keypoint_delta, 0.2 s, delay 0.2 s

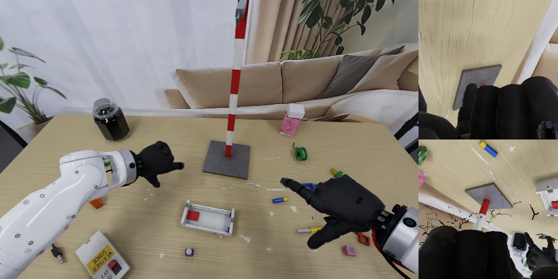R 226 425 181, -41 91 9, 24 20 -95, 97, tips -39 -76 210, -22 -215 207, -4 -128 129, 4 -129 100, 23 -132 101. L -148 505 340, -5 98 17, 72 -8 69, 70, tips -43 113 201, -25 202 197, -21 139 96, -6 135 87, 10 128 81. Camera 621, -1 74 68, 100 1 0

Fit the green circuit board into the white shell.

R500500500 L449498524482500511509501477t500500500i500500500
